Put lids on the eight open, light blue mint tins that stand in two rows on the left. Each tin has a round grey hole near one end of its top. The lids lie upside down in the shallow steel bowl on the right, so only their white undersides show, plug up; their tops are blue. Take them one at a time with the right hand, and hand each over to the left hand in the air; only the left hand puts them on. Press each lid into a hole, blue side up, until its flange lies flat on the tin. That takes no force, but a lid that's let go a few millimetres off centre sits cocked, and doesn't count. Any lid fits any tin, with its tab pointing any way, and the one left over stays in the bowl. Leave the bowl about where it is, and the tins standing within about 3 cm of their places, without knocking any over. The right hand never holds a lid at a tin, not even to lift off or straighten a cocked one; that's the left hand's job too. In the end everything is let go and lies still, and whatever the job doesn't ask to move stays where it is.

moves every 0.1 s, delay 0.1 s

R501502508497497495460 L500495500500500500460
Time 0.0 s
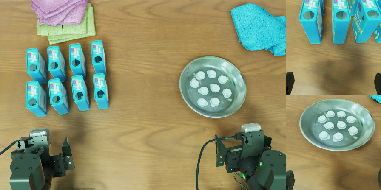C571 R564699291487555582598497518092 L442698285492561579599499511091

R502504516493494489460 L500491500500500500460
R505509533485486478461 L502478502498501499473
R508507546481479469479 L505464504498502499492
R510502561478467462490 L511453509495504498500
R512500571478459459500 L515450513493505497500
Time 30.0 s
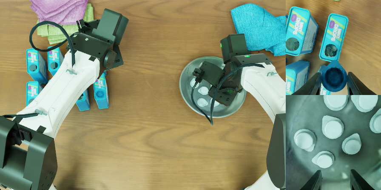C571 R562715326500599512552490585031 L474692343487590542594498533030

L497504499
hold
hold
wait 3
R499504498498500500500 L499503503
R498509496496500500500 L499506505
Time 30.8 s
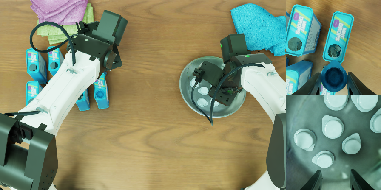C571 R562715326500599511552490585031 L473693342485590541594500533030

R499517493494500500500 L497512509
R500523491492500500500 L496516511
R500521491493500500500 L495518512500501499490
R500518492494500500500 L496518512
R500510495496500500500 L499513507
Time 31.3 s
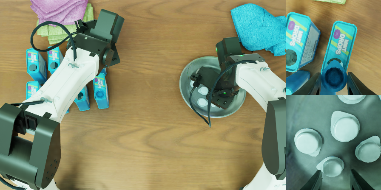C571 R562722324501600502551498586031 L470699348484589543594500534030

R500506496 L502508503
R499502499 L504503501
L504501500
L504501500
L504501500
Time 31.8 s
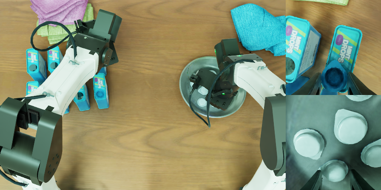C571 R562724323501600500551499586031 L469701349484589542594501534030

L504501500
L504501500
L503500500
hold
hold
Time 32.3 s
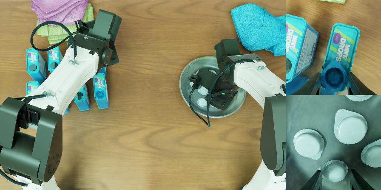C571 R562724323501600500551499586031 L470702349486590542594499533030

hold
hold
R500502499500500500495 L500502500
R500503498499500500495 L500505500499500501490
R500505497 L499506499
R501507496498500500500 L499506498
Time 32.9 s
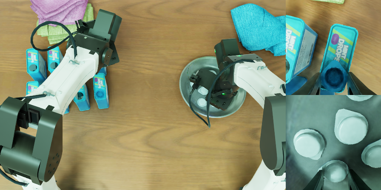C571 R562724323501600499551500586027 L471702349486590542594499533030

R501506497 L499503499
R500504497 L499502499
R500504497 L499502499
R500504498
R500502498499500500483 L499502499
R500501498500500500483 L499502499
